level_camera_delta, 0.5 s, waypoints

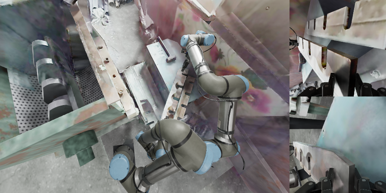R 414 832 505, -27 70 -66, 30 71 64, 39. L 244 881 51, 31 52 79, -7 85 -53, 40. Camera 895, 6 96 27, 100 -6 0

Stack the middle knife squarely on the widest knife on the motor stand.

R500497500500500500461 L500491501501499500462
